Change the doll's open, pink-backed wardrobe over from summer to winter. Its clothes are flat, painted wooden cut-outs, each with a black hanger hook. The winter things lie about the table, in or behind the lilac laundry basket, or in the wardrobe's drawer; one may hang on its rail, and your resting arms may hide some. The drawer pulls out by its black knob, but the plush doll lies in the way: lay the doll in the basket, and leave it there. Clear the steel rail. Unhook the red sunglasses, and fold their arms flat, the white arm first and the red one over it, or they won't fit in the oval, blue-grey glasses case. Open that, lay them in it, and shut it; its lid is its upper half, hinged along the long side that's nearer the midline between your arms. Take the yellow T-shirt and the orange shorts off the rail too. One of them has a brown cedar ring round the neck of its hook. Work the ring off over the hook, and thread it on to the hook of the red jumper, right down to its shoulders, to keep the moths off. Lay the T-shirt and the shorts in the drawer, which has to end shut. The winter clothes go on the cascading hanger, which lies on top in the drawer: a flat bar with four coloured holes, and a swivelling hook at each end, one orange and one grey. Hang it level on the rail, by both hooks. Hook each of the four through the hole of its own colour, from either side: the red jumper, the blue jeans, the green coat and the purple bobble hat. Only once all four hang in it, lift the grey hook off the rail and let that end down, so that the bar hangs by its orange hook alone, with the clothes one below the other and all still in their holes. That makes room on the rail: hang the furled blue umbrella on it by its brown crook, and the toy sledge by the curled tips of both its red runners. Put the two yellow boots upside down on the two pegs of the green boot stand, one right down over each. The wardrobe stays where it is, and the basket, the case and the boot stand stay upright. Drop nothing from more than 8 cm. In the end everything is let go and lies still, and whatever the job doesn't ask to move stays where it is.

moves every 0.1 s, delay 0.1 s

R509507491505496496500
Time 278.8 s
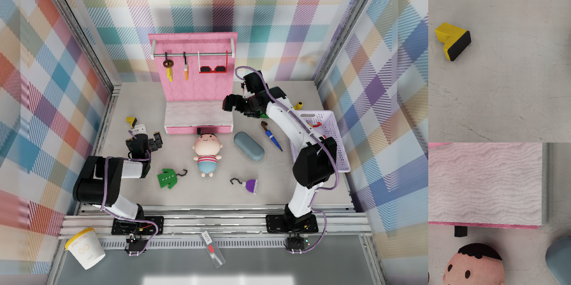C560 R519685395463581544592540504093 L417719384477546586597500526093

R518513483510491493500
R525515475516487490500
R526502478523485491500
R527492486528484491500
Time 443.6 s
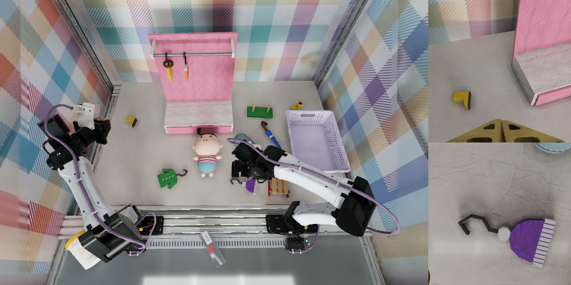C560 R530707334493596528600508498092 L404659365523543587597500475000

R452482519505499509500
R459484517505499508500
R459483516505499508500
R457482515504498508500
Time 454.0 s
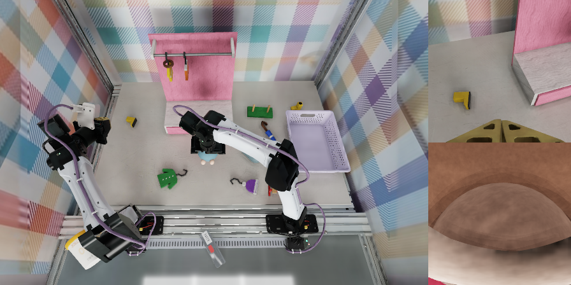C560 R496698354500598520600500498076 L404659365523543587597500475000

R537489504502498499490
R536492505503497500490
R542493505503497501490
R533489509505498503490
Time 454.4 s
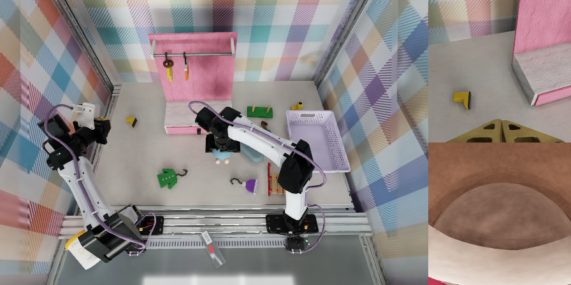C560 R508698354505599516600496498076 L404659365523543587597500475000

R530487512507498505490
R530489512507497505490
R537492512506497504490
R529491512507497504490
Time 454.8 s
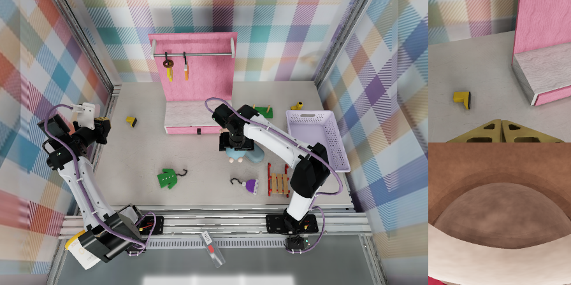C560 R523697355505599514600495496076 L404659365523543587597500475000

R528490512507496504490
R529492512507496504490
R536493513507496504490
R530492513508497503490
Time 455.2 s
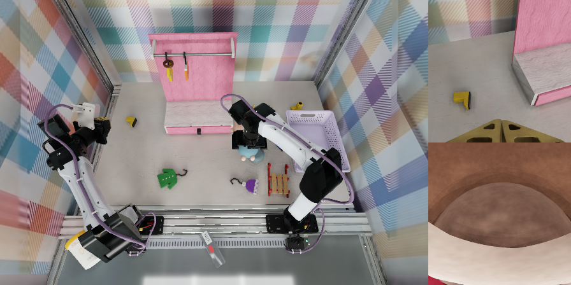C560 R535697357505599514600496496076 L404659365523543587597500475000

R529492513508496503490
R530492513508495503490
R537494514507496503490
R530493513508496502490
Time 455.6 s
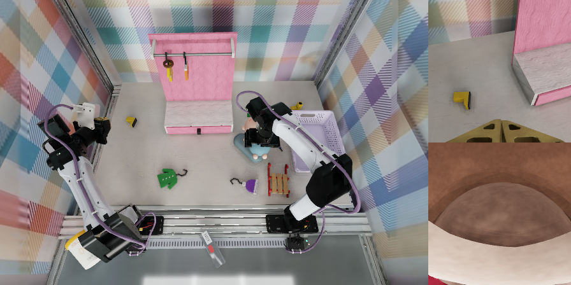C560 R545697358504599514600497495076 L404659365523543587597500475000

R529493513508495502490
R531494513508494502490
R538494514508495502490
R531493513508496501490
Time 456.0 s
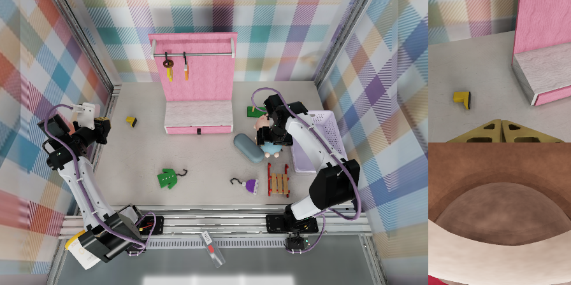C560 R559697360503599513600497494076 L404659365523543587597500475000

R529493513508495501490
R531493514508494501490
R538493514508495501490
R532493514509496500490
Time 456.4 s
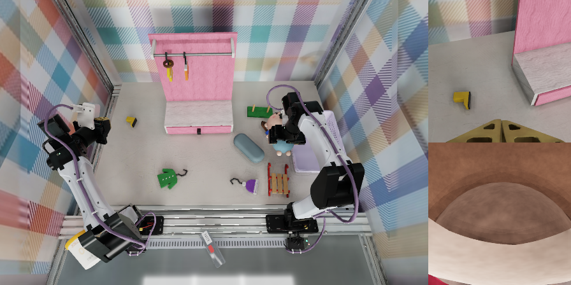C560 R569696361502599513600499494076 L404659365523543587597500475000

R530493515509495500490
R532493517509494500490
R539493518509495500490
R533493519509495499490
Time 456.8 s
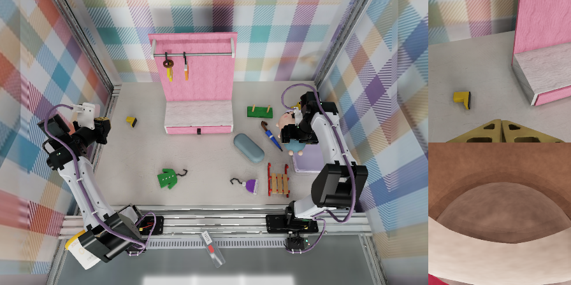C560 R582696361501599513600499493076 L404659365523543587597500475000

R532493522509494498490
R535492524509494498490
R541491524509495499490
R536492522508496498490
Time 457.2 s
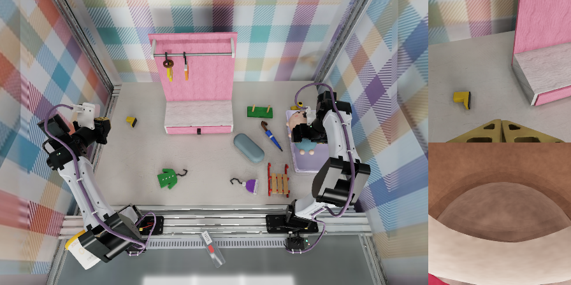C560 R591697363501599513600500494076 L404659365523543587597500475000

R530492520508495498490
R525493519508495498490
R524492518508496498490
R523493516507496498490
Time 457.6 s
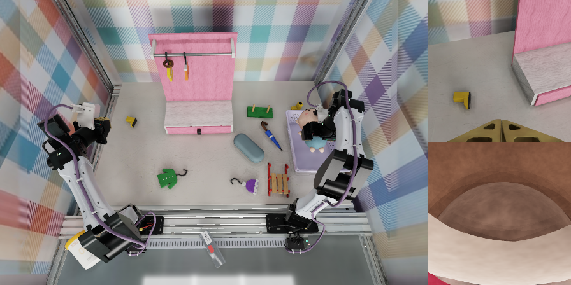C560 R602696365501599514600500494076 L404659365523543587597500475000

R518493516507496498490
R515493515507496498490
R513493514506497498490
R513493514506497498490
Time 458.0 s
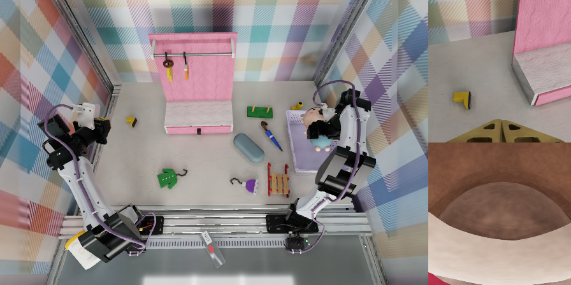C560 R606696366501599515600500496076 L404659365523543587597500475000

R513493513506498498490
R513494512506498499490
R511494512506498499490
R508494512506498498490
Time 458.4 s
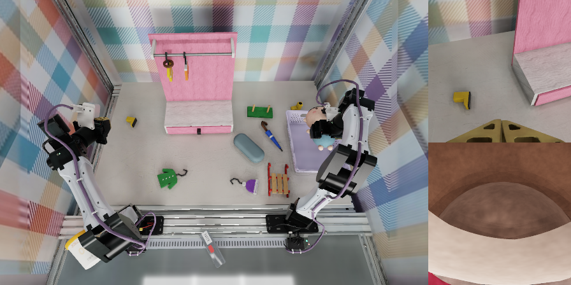C560 R609696367501599516600500496076 L404659365523543587597500475000

R505494512506498498490
R504494512506498498490
R504494512506498498490
R504494511506498498490
R504494511506498498490
R504494511506498499490
R504494511505499499490
R504494511505499499490
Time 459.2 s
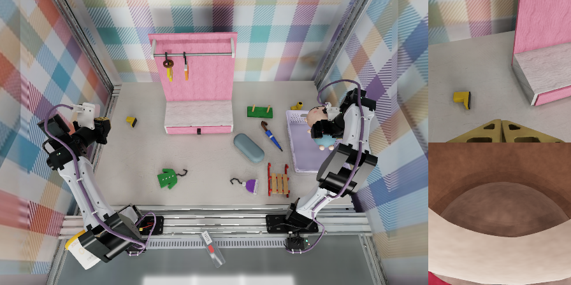C560 R610696367501599516600500497076 L404659365523543587597500475000

R505494511506499498490
R504494510506499498490
R504494510506499498490
R504494510505499498490
R504494509505499498490
R504494510505499498490
R504494510506499498490
R504494510506499498490
R504494510506499498490
R504494510505499498490
R503494510505499498490
R503494508505499499490
R503494508505499499490
R503494508505499499490
R503494508505499498490
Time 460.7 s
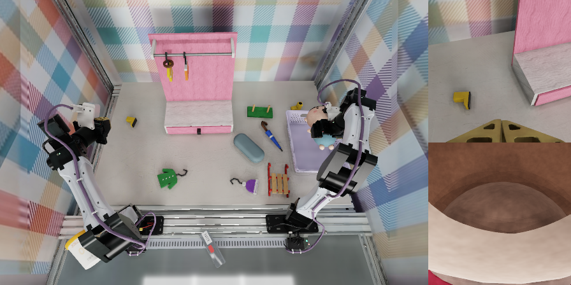C560 R610696367500599516600500497076 L404659365523543587597500475000

R504494508505499498490
R504510508504499498490
R504525508504499498490
R503527507504499498490
R503533506504499499490
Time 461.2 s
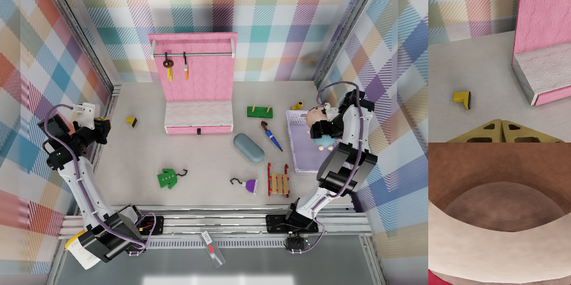C560 R610702367500599515600501497076 L404659365523543587597500475000

R504534510505499498490
R505529510505500498490
R505529509505500498490
R505529510505500498490
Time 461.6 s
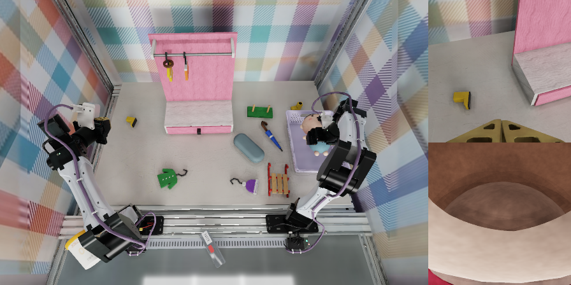C560 R610710367500599516600501497076 L404659365523543587597500475000

R504530508504500498490
R503528507503500499490
R504524508504500498490
R503521508504500498490
